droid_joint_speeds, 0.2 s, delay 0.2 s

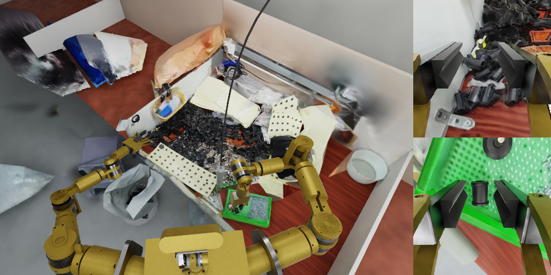R joints -13 71 10 -107 80 100 91, 249 -211 52, 0 0 -100, 18 -98 0, 32. L joints 26 48 -2 -70 -20 22 -50, 773 288 80, 77 -37 -52, -54 -82 -21, 41. Camera -129 -39 1346, 55 -3 -83, -8 -100 -2

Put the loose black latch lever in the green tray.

[0.23, -0.24, 0.17, 0.12, 0.24, 0.12, -0.45, 0.59, 0.00, 0.00, 0.00, 0.00, 0.00, 0.00, 0.00, 0.54]
